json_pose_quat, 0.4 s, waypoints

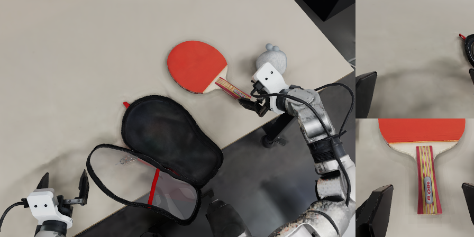R 313 -329 73, 73 22 -64, 28 -96 -1, 59. L 362 139 84, 81 -50 -31, -49 -86 11, 82. Camera 110 3 844, 29 -18 -94, -54 -84 0
{"right": {"position": [0.313, -0.329, 0.073], "rotation": [0.065, -0.898, -0.127, -0.417], "gripper": 0.059}, "left": {"position": [0.362, 0.139, 0.084], "rotation": [0.196, 0.790, -0.175, 0.554], "gripper": 0.082}}

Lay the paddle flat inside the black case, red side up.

{"right": {"position": [0.355, -0.316, 0.015], "rotation": [0.066, -0.898, -0.128, -0.415], "gripper": 0.060}, "left": {"position": [0.362, 0.139, 0.085]}}
